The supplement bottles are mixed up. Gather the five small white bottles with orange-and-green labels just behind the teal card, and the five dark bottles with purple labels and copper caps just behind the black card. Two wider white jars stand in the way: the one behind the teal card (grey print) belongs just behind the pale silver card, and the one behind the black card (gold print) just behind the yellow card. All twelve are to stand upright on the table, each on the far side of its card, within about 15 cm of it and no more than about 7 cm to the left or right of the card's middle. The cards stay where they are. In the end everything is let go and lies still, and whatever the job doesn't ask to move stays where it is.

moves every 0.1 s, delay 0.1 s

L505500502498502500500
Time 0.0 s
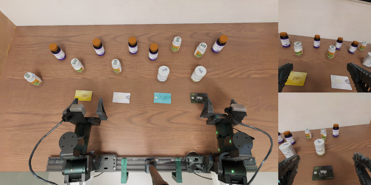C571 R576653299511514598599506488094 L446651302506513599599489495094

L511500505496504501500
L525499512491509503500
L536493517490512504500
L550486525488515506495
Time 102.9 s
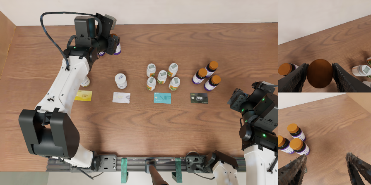C571 R602653304536559572590498457069 L477642366541562567585499448040

L588491475502532499490
L588493478502532498490
L587498477500531499490
L587500476500531499490
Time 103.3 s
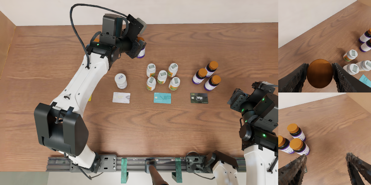C571 R602653304536559572590498457069 L506640360560562551565499424040

L587498476500531498490
L586496475501530498490
L579496476501528497490
L573497476501526497490
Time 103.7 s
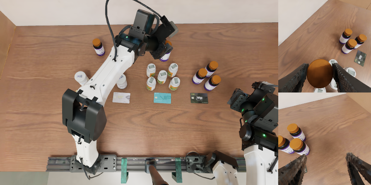C571 R602653304536559572590498457069 L535641355572562531541499409040

L559505478500522497490
L548512480500518498490
L538531481499515498490
L534546483499514499490
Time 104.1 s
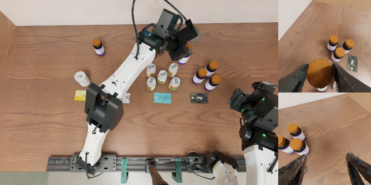C571 R602653304536559572590498457069 L552644352577561519524500403040

L525558485499511499490
L516569485496509501490
L507565485494507502490
L503554487495506502490
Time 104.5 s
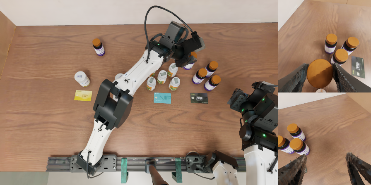C571 R602653304536559572590498457069 L558661351579560516518502402040

L504537489496505500490
L506525491497505500490
L505518490496505500490
L504514489497504500490
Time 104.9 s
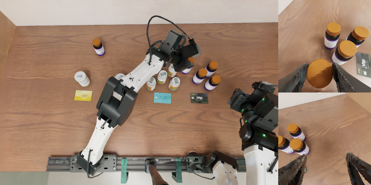C571 R602653304536559572590498457069 L559669352578561514518501402040

L504508489498504499490
L504505489498504499490
L503506489497504499490
L503507489497504500490
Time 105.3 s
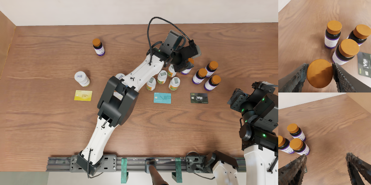C571 R602653304536559572590498457069 L559669352578560514517501402040

L502507489497504500490
L501506492498503500490
L500505495
L500503498
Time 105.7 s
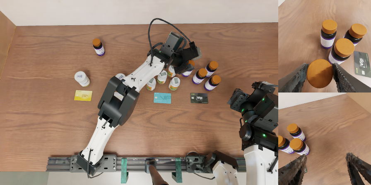C571 R602653304536559572590498457069 L560670349579560511514499401040

L500501500
hold
hold
L499501501500500500523
L499501500500500500523
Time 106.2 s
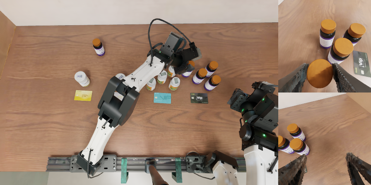C571 R602653304536559572590498457069 L560670349579560510514499401042

L499501501500500500520
L499502501
L499502501
L499502501
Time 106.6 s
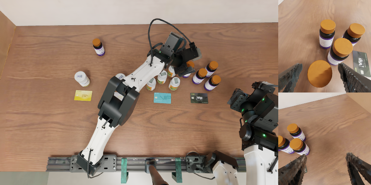C571 R602653304536559572590498457069 L560670349579560510513499401062

L499494501
L499487501
L495478503500498500500
L493466506501497500500
L477460513503491499500
L463453521506485498500
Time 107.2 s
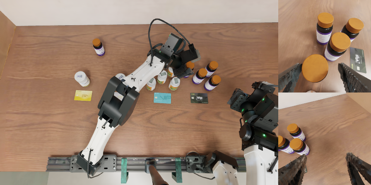C571 R602653304536559572590498457069 L558672346577564507514494401062

L438456529505477499508
L423461536504471500508
L415470537503468501505
L414477535502466502500
